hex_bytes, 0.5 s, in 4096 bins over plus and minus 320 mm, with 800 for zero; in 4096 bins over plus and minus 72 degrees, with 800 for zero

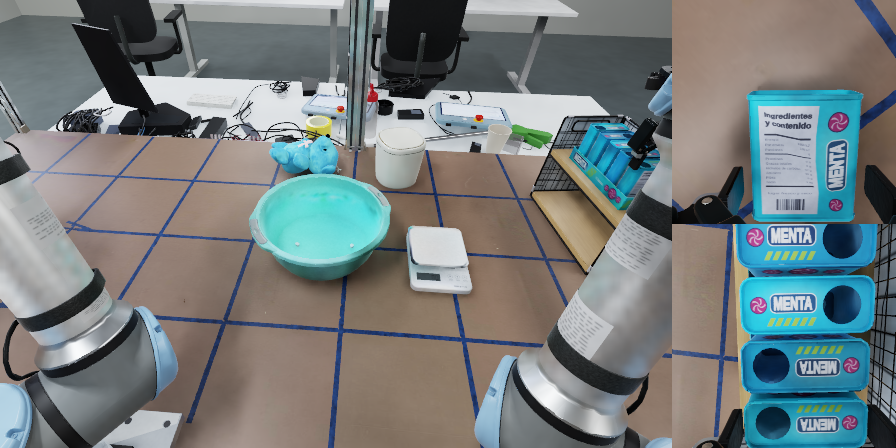R 656 423 651, 0 100 0, 100 0 7, 88. L -703 636 601, 0 100 1, 70 -1 71, 87. Camera 674, 1 67 74, 100 -1 0

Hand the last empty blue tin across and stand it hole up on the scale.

8037FF76B8008008000008047FE8308057FD7FF23C
